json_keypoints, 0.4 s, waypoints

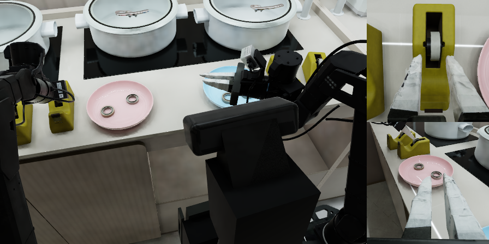R 383 -110 172, 52 85 0, 85 -52 -1, 16. L 529 284 85, 67 -4 -74, -6 -100 0, 27. Camera -124 101 658, 61 -18 -77, -28 -96 0
{"right": {"points": [320.3, -212.3, 172.3, 367.4, -100.5, 172.1, 398.1, -119.2, 171.9]}, "left": {"points": [447.7, 288.0, 173.6, 527.3, 260.2, 85.1, 529.9, 306.8, 85.1]}}

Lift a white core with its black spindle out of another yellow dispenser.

{"right": {"points": [320.5, -212.2, 172.4, 367.3, -100.2, 172.2, 398.6, -119.3, 172.1]}, "left": {"points": [452.1, 289.1, 164.1, 531.9, 260.6, 75.9, 534.7, 307.8, 75.9]}}
